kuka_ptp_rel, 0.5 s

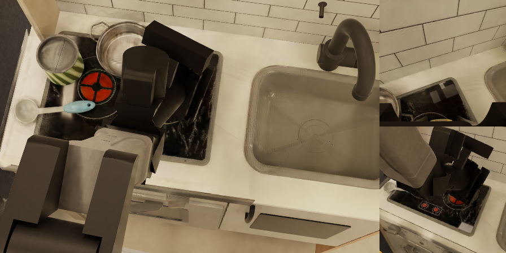R joints -3 111 42 32 15 10, 424 -60 20, 76 -30 -58, -36 -93 1, 45. Camera 98 -115 876, 29 4 -96, 14 -99 0

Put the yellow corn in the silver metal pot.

PTP_REL {A1 0.03, A2 0.33, A3 0.15, A4 0.01, A5 0.61, A6 0.21}
GRIP(32.9)
